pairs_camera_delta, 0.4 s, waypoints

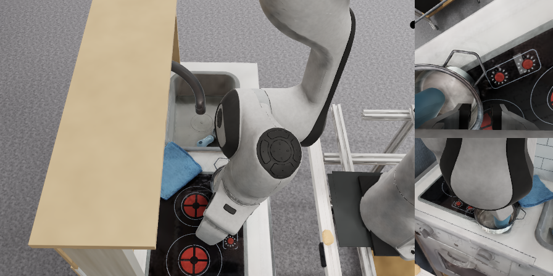R 30 129 811, -25 39 89, -50 74 -46, 22. Camera 783, 0 -55 -84

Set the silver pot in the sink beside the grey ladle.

position x=+4 y=+2 z=-1 rotation rx=+0.0 ry=+0.4 rz=-0.3 grip=-11
